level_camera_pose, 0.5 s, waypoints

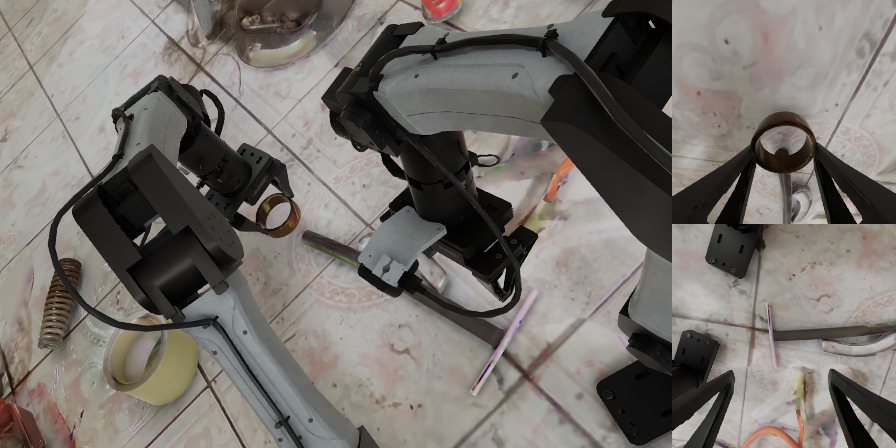R -180 578 335, -19 96 -22, -71 1 70, 97. L -472 645 543, 1 100 2, 65 -2 76, 61. Camera 702, -41 73 55, 87 49 0
R455645334481596478429501570097 L382661386501600502565498576061

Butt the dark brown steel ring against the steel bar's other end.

R455645334481596478429502570098 L382663385500600500565500576045
